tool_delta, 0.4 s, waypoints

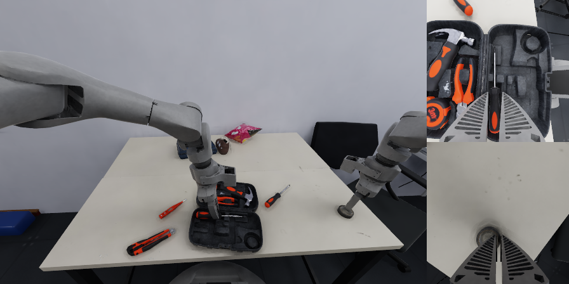R 550 589 449, -3 100 4, 77 0 63, 8. L 12 569 405, 18 98 -2, -5 -1 -100, 24. Base. Camera 615, 0 53 85, 100 0 0

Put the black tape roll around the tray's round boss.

R500498490501500500493 L500499495500500500499 B500500500
